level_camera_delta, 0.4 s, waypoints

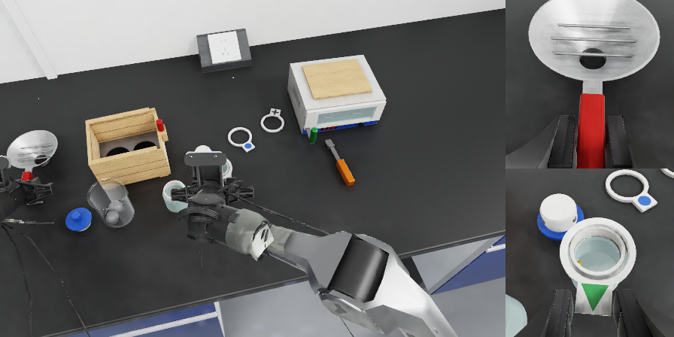R -80 711 446, -2 69 72, 100 -2 5, 25. L -502 732 462, -12 62 77, 99 0 15, 16. Camera 778, 0 82 57, 100 0 0

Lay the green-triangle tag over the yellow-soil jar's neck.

R499511501500500499487 L500500500500500500484
